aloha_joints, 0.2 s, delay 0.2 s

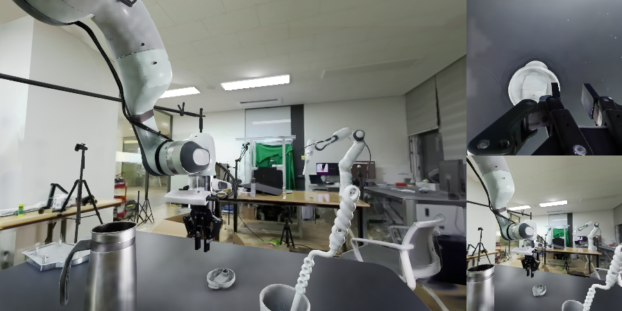R joints 7 31 -6 -117 4 147 -1, 597 11 116, 0 -2 -100, 2 100 -2, 26. Camera 94 -330 352, 90 42 7, 43 -90 0
[0.125, 0.547, -0.096, -2.035, 0.078, 2.569, -0.009, 0.31]

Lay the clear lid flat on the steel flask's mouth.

[0.082, 0.759, -0.066, -1.831, 0.095, 2.579, -0.046, 0.31]
